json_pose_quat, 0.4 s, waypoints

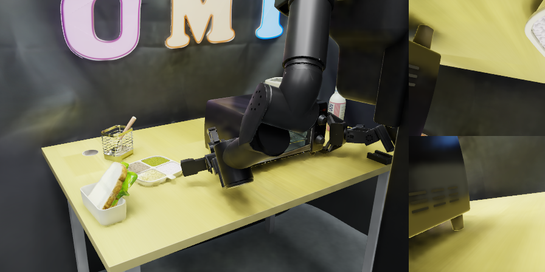R 283 -135 71, 91 39 -13, -18 9 -98, 107. L 363 245 66, 91 -39 -14, 21 14 97, 107. Camera -618 888 533, 80 -49 -34, -53 -85 0
{"right": {"position": [0.283, -0.135, 0.071], "rotation": [0.576, -0.593, 0.462, -0.320], "gripper": 0.107}, "left": {"position": [0.363, 0.245, 0.066], "rotation": [0.582, 0.583, 0.479, 0.303], "gripper": 0.107}}

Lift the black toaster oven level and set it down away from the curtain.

{"right": {"position": [0.279, -0.156, 0.083], "rotation": [0.523, -0.577, 0.525, -0.343]}, "left": {"position": [0.359, 0.267, 0.079], "rotation": [0.532, 0.566, 0.537, 0.328], "gripper": 0.106}}
